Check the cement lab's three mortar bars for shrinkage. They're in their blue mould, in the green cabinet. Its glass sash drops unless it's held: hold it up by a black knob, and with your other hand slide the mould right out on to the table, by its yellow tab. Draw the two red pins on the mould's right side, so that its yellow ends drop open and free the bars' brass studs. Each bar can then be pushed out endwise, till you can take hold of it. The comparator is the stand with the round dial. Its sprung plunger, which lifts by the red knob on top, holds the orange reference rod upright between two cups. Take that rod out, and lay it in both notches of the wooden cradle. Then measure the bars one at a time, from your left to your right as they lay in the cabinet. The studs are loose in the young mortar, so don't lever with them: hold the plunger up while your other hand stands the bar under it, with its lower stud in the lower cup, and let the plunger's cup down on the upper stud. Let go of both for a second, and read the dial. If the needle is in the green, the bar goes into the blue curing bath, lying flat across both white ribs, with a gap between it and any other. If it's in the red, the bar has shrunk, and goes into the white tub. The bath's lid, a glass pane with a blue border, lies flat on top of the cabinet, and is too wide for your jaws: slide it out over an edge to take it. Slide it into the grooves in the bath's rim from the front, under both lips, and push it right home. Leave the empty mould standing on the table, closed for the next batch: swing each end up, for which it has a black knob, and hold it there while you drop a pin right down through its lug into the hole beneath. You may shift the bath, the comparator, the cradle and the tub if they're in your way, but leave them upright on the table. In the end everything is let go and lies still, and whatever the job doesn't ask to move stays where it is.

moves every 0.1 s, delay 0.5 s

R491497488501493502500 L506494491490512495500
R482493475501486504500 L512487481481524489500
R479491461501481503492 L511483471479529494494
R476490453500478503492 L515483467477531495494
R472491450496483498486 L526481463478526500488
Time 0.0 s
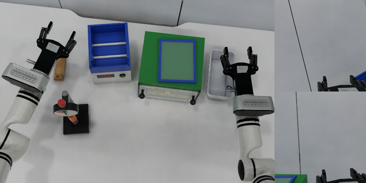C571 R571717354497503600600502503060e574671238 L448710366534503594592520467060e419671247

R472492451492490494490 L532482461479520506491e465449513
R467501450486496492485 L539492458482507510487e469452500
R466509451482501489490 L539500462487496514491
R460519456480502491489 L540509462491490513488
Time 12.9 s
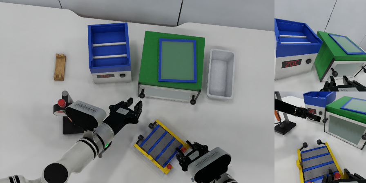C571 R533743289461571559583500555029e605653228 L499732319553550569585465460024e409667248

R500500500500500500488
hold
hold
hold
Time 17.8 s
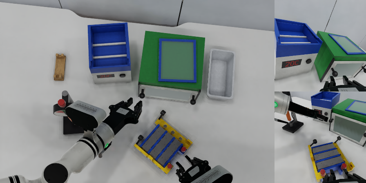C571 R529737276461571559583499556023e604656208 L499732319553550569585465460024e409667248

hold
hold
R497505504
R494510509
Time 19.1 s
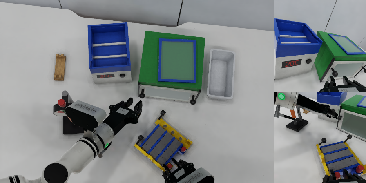C571 R523743278460571559583499556023e597663206 L499732319553550569585465460024e409667248

hold
hold
hold
hold
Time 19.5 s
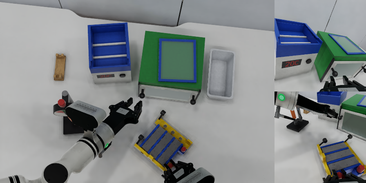C571 R522743278460571558583500556013e597663206 L499732319553550569585465460024e409667248

R500495500
R500490500
R500488500
R500488500
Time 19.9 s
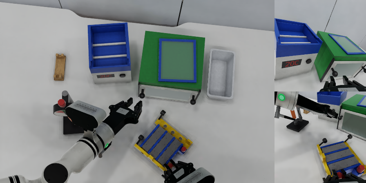C571 R522743278460571558582501557013e598663206 L499732319553550569585465460024e409667248

R499485500
R499482500e503497497
R499489500e501499495
R500497499
hold
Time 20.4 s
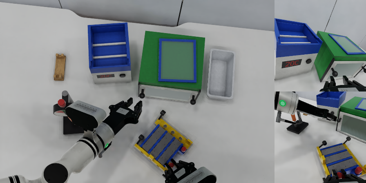C571 R523739278460571558583501556013e599662206 L499732319553550569585465460024e409667248

hold
hold
hold
R500501500
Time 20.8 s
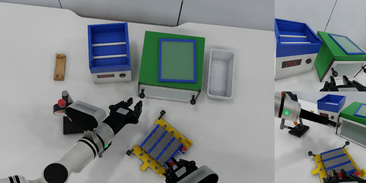C571 R523734278460571558583501556013e600661206 L499732319553550569585465460024e409667248

R500502500
R500504500
R500504501
R499505501
R499506501
R499508501
R499508501e494505492
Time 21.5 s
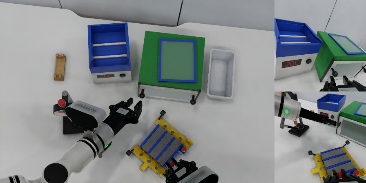C571 R523735278460571558582500557013e600661206 L499732319553550569585465460024e409667248

R499509501e493505491
R498511499
R500513499
R500513501
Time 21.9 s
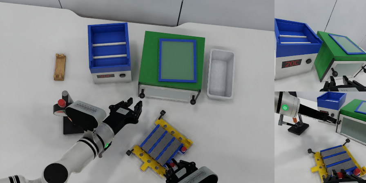C571 R523738278460571558582500557013e599662205 L499732319553550569585465460024e409667248

R500509501500500500514
R500503500500500500511
R499500501500500500509
hold
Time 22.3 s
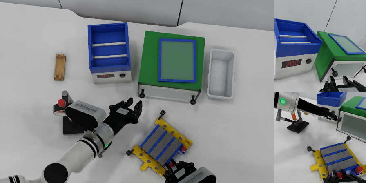C571 R523742278460571558582500557013e597663203 L499732319553550569585465460024e409667248

hold
R498499500
hold
hold
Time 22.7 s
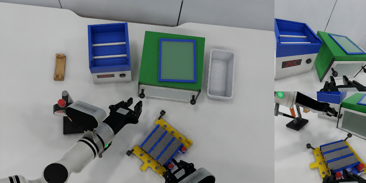C571 R523744278460571558582500557023e596664202 L499732319553550569585465460024e409667248

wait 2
R505488492 L499515500508504506500
R511476484 L499530501516508512500
R496465491503496502500 L495538493522513521500
R476459503505493504500 L491534489527517527500
R459459514505492506500 L486521487528518530500
R453464520505492506500 L483508487528518531500
R448465523505492506506e483517538 L479500486525518530504
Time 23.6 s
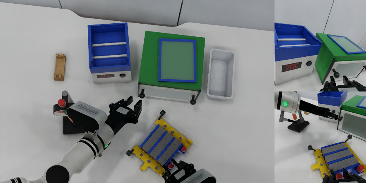C571 R523738275459570558582501557023e597662203 L499737320553545572584476452024e412670245

R447465524505492506506e478516539 L474498485523518531500
R446465524505492507507 L471494486523516532505e476493477
R446466524506492506500 L471493484523515532500e476492471
R446468524506493506500 L469494483521513533500
